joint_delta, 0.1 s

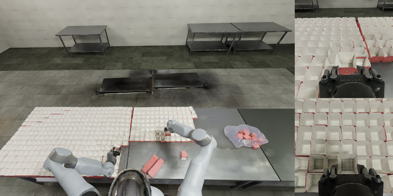R joints 33 63 -110 72 148 -26 25, 648 -242 99, 34 0 -94, 0 -100 0, 51. L joints 159 33 -61 -119 -94 -35 -53, 470 266 98, 82 0 -57, 0 -100 0, 50. Camera -47 -65 1322, 70 3 -72, 2 -100 -2

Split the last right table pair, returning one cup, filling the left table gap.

R499500500498498503501497 L500500500500500500500498
